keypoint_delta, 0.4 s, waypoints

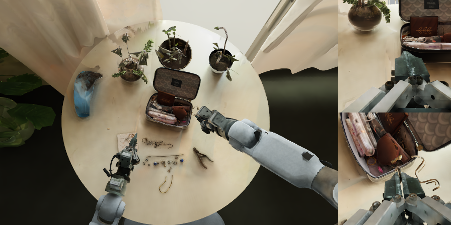R 111 1235 239, -42 83 37, 54 -10 84, 5. L -131 1255 169, 26 27 93, 96 1 -27, 0. Camera 1353, 0 98 20, 100 0 0

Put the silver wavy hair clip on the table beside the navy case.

R644512454500497506490494499 L500500500500500500500500500
